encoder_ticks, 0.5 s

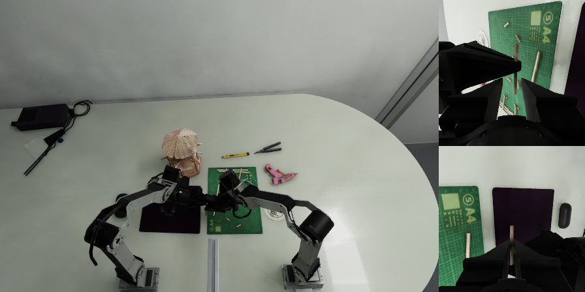R joints 42 102 51 -5 -32 53, 232 42 84, 1 71 -71, 2 71 71, 3. L joints -21 99 45 -11 48 -32, 258 44 87, -1 -80 -60, 1 60 -80, 26. Camera -106 -19 1015, 56 0 -83, -2 -100 -2
2525,3203,2625,1995,1688,2648,3,1804,3172,2563,1918,2594,1682,26

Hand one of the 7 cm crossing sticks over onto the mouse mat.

2525,3202,2624,1994,1691,2649,0,1806,3174,2562,1918,2592,1684,0
